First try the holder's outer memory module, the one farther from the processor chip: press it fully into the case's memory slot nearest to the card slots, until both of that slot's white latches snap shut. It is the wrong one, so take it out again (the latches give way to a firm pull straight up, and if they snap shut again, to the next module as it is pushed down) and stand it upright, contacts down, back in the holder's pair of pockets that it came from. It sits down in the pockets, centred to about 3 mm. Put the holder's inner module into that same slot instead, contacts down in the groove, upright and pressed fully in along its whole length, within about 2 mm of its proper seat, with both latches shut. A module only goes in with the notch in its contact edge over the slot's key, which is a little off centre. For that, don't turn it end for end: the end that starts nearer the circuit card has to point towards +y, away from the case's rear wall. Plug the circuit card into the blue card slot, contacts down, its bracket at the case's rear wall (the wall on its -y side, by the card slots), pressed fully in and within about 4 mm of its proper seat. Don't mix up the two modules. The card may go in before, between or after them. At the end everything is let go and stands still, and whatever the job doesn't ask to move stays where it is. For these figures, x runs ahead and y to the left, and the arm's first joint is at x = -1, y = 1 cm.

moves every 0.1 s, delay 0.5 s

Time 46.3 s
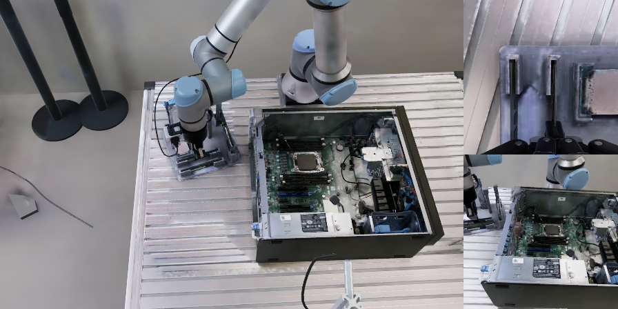C556 R472788438500600500466500594002

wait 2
R500498500
R500496500
R500493500
R499490500
R499487500
R498485500
R498482499
R498480499
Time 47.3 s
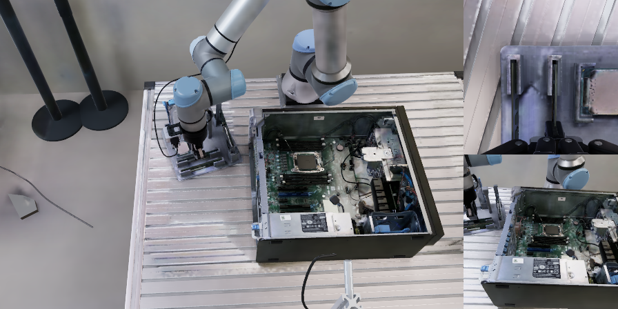C556 R473788437501600500466500594002

R499472500
R499466500
R502454499
R505444498
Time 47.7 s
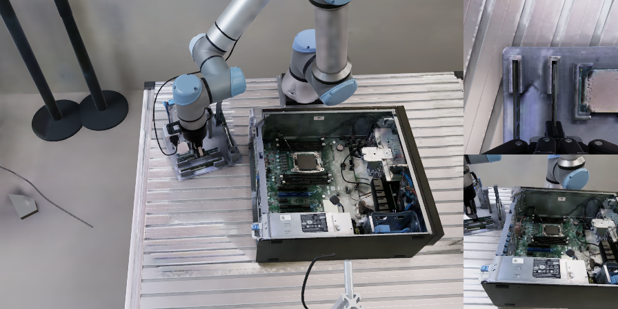C556 R472785437501600500466500594002

R518435495
R530428491
R543426488
R552426485
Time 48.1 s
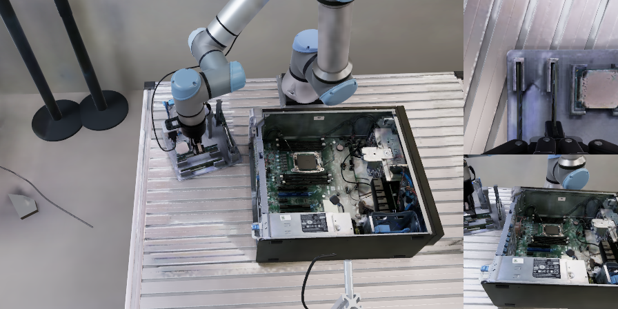C556 R472779437501600500466500594002

R543444488
R546445487
R549444487
R539456489
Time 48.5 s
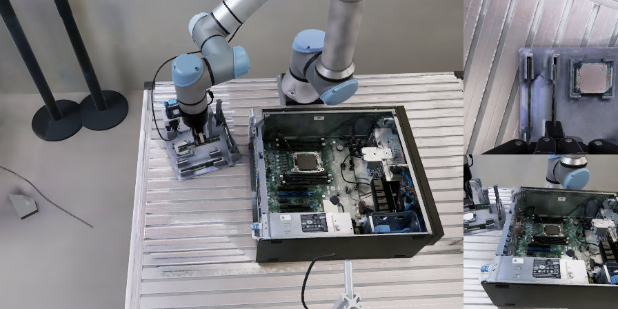C556 R477763436501600500466500594002

R528468493
R516481496
R508490498
R504495499
